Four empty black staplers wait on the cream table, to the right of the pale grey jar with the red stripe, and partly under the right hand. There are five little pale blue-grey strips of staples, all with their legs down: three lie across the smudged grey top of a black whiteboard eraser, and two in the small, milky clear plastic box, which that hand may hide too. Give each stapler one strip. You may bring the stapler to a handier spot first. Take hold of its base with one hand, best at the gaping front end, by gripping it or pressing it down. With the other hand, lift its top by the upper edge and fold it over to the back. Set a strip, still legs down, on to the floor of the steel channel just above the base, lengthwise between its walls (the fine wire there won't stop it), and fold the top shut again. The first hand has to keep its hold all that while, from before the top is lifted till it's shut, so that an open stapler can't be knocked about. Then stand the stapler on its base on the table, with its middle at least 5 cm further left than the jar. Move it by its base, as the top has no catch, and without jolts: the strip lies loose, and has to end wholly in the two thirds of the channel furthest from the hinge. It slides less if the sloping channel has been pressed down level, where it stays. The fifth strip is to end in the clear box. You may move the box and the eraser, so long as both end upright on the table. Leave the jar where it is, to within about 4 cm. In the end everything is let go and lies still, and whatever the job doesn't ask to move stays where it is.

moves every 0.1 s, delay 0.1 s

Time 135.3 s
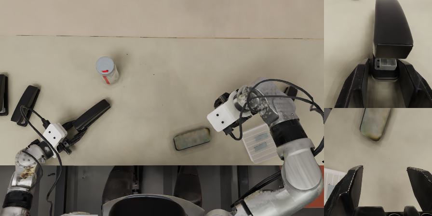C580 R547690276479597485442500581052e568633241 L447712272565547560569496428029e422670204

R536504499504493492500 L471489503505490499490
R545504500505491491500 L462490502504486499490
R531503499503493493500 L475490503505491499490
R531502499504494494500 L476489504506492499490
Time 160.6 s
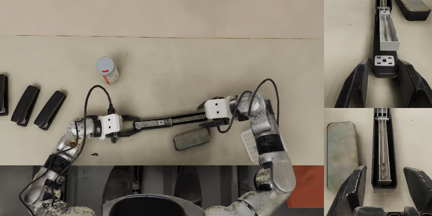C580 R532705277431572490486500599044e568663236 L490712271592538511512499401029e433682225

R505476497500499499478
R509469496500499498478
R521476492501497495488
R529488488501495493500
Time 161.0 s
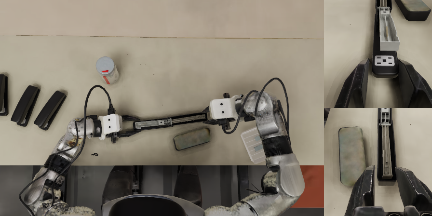C580 R535698276433573489485501599023e571658234 L490712271592538511512499401029e433682225

R529495488502495493500e508482492
R532498487502495492500e507482491
R535500485502495492500
R535501485502495492500
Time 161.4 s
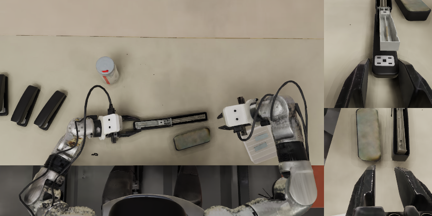C580 R546695271441580486478500598022e574652231 L490712271592538511512499401029e433682225

R537501485502495491500
R539500485502495490500
R538500486503495490500
R539500486503495490500
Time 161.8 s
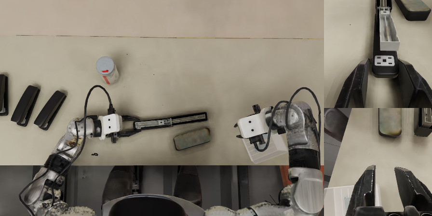C580 R558695266451586485471501596022e576649228 L490712271592538511512499401029e433682225

R540501484503495490500
R538501484502496492500
R525501488501498495500
R522501489501498495500
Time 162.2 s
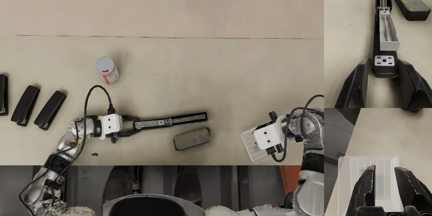C580 R570695261461591485464500593022e576645227 L490712271592538511512499401029e433682225

R522502489501499495500
R522501490501499495500
R520501491501500496500
R517500492501500496500
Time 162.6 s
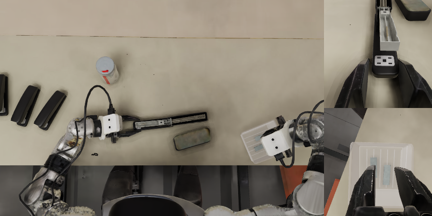C580 R575696259466593485461500592022e576645227 L490712271592538511512499401029e433682225

R515500493500501497500
R511500495
R509503496
R507507495499502498500
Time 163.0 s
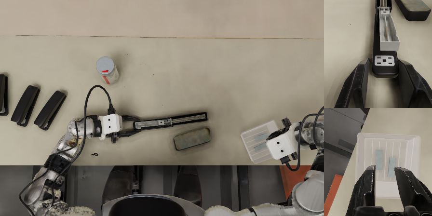C580 R579695258469594486459500591022e576644228 L490712271592538511512499401029e433682225

R507508496
R508508495
R507506495
R506503496
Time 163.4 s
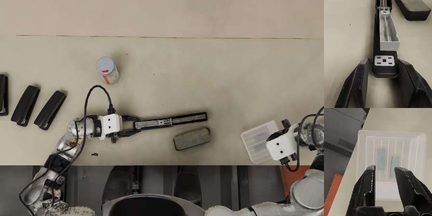C580 R580698257469594486459500591022e576645228 L490712271592538511512499401029e433682225

R505502496
R505501496
R505501496
R505501496
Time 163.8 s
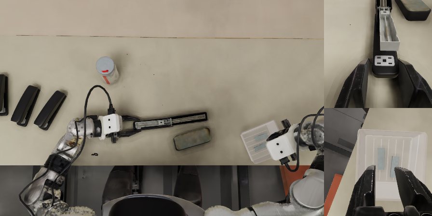C580 R580698257469594486459500591022e576645229 L490712271592538511512499401029e433682225

R504501497
R502500498
hold
hold
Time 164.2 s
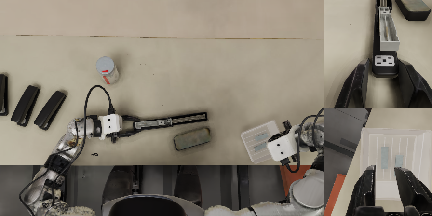C580 R581698256470594485460502592022e576645229 L490712271592538511512499401029e433682225

hold
R500502501499499499500
R499504502498499499500
R499510503497499498500
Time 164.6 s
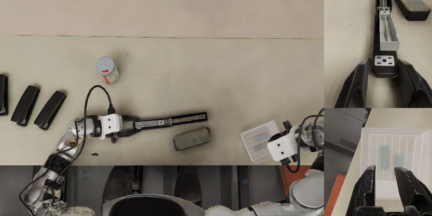C580 R581698256470594485460502592022e575646229 L490712271592538511512499401029e433682225

R498514503496499498500
R499515502497499498500
R501513501
R501511500
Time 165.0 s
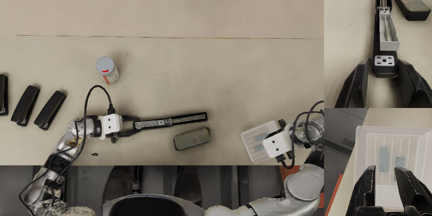C580 R581702257471594482460505591022e574649231 L490712271592538511512499401029e433682225

R501510500
R500506500
R500506500
R500507499
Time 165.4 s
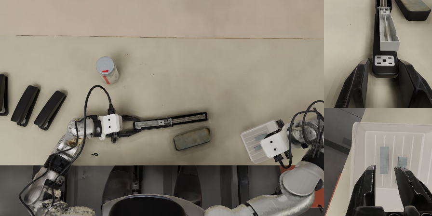C580 R581706257472594481459506591022e573652233 L490712271592538511512499401029e433682225

R501508499
R500506500
R500503501
hold
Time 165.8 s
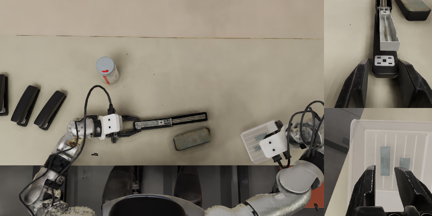C580 R581708257472594482460506591022e573654234 L490712271592538511512499401029e433682225

R498501501
R498501500
R498501500
hold
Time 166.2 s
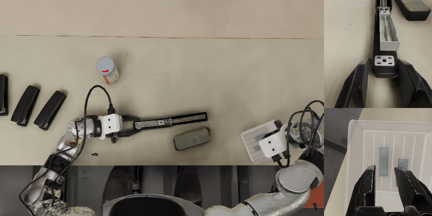C580 R581708257472594482459505591022e572654234 L490712271592538511512499401029e433682225

hold
hold
hold
hold
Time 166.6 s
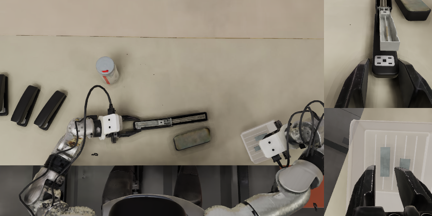C580 R581708257472594481459506591022e572654234 L490712271592538511512499401029e433682225

hold
R500504500
R499507500
R500509500
R499510499
R500509499
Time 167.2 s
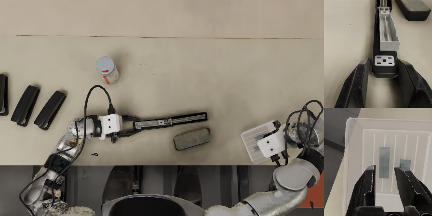C580 R581711257473594481459506591022e571656235 L490712271592538511512499401029e433682225

R500506500
R500503500
hold
hold
